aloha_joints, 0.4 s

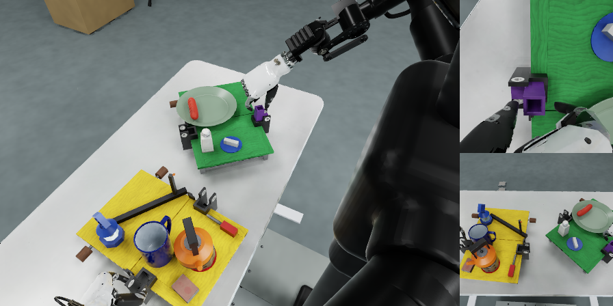R joints 91 -59 -29 98 -104 1 6, 397 -252 70, 0 0 -100, 70 72 0, 40, tips -16 115 200, -17 170 214, -29 117 165, -49 121 160, -70 124 156. L joints -63 65 6 -76 67 -18 -15, 380 334 33, -18 -60 -78, 98 -5 -19, 40, tips 20 100 206, 21 170 209, 30 114 157, 51 119 153, 72 124 149. Camera 112 398 697, 33 -55 -77, -86 -51 0
[-1.098, 1.142, 0.112, -1.321, 1.175, -0.308, -0.263, 0.39, 0.020, 0.100, 0.206, 0.021, 0.170, 0.209, 0.030, 0.114, 0.157, 0.051, 0.119, 0.153, 0.072, 0.124, 0.149, 1.587, -1.029, -0.499, 1.711, -1.809, 0.019, 0.107, 0.41, -0.016, 0.115, 0.200, -0.017, 0.170, 0.214, -0.029, 0.117, 0.165, -0.049, 0.121, 0.160, -0.070, 0.124, 0.156]

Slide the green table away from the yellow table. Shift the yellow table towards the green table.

[-1.097, 1.135, 0.113, -1.313, 1.180, -0.309, -0.266, 0.61, 0.019, 0.093, 0.206, 0.020, 0.177, 0.208, 0.030, 0.114, 0.157, 0.051, 0.119, 0.153, 0.072, 0.124, 0.149, 1.559, -1.008, -0.504, 1.698, -1.816, -0.005, 0.090, 0.42, -0.016, 0.116, 0.200, -0.017, 0.170, 0.214, -0.029, 0.117, 0.165, -0.049, 0.121, 0.160, -0.070, 0.124, 0.156]
